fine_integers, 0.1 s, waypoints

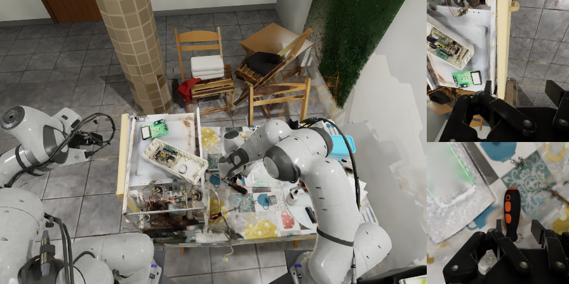R 449 -81 76, -22 -13 -97, -82 56 11, 54. L 387 514 525, 35 -9 -93, -14 98 -15, 89. Camera -137 34 1319, 56 1 -83, 0 -100 -1
44912,-8120,7557,13639,-25368,143,5397,38704,51418,52539,-2371,27723,-1673,8856

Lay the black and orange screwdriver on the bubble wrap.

44112,-8520,2357,13628,-25643,118,5378,38629,51337,52641,-2363,27679,-1648,8880
